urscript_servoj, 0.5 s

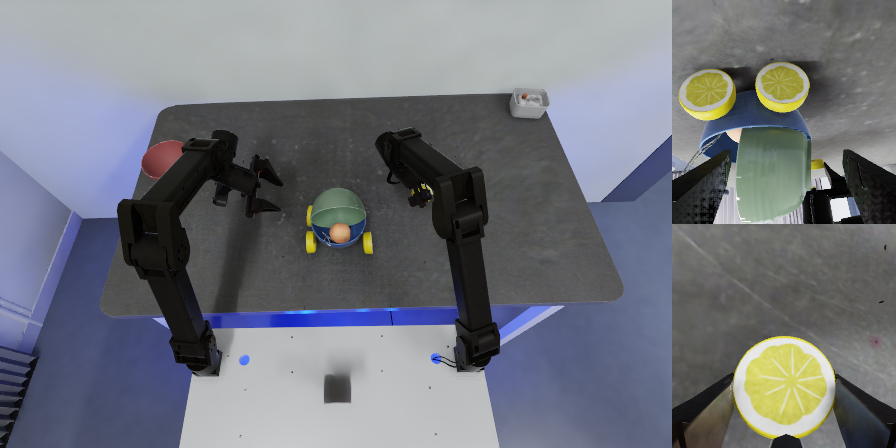R joints 18 134 111 -70 30 100, 447 -245 56, 10 -49 -87, -99 -16 -2, 58. L joints -6 108 88 -58 41 -96, 383 146 141, 6 -67 -74, 99 -2 10, 69. Camera -163 -17 920, 51 2 -86, -1 -100 -2
servoj([0.3212, 2.3382, 1.9386, -1.2137, 0.5320, 1.7500]) # right
rq_move(87) # right
servoj([-0.0980, 1.8879, 1.5384, -1.0047, 0.7190, -1.6820]) # left
rq_move(55) # left

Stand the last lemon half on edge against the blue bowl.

servoj([0.2658, 2.1781, 1.8026, -1.1275, 0.0184, 1.7378]) # right
rq_move(117) # right
